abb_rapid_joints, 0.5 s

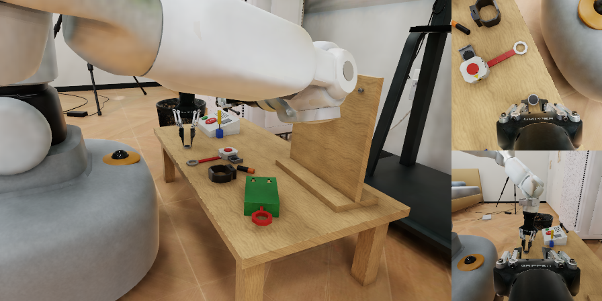R joints -35 35 -14 80 45 8 -74, 426 -135 421, -2 96 -29, 100 2 -1, 41. L joints -13 -49 81 -91 -19 20 52, 402 121 238, -11 -23 -97, -93 37 1, 23. Camera 162 -740 559, 37 85 -36, 92 -40 0
T_ROB_R: MoveAbsJ [-34.5,34.6,-14.2,80.1,45.1,8.4,-73.9], vmax, fine, tool0;
T_ROB_R: g_MoveTo 41.2;
T_ROB_L: MoveAbsJ [-13.2,-48.9,81.4,-91.3,-18.6,20.1,52.1], vmax, fine, tool0;
T_ROB_L: g_MoveTo 23.0;

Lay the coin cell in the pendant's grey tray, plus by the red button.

T_ROB_R: MoveAbsJ [-41.8,42.0,-12.6,81.0,56.6,10.0,-68.5], vmax, fine, tool0;
T_ROB_R: g_MoveTo 40.2;
T_ROB_L: MoveAbsJ [-13.1,-44.1,74.1,-84.4,-36.5,12.7,61.1], vmax, fine, tool0;
T_ROB_L: g_MoveTo 16.7;
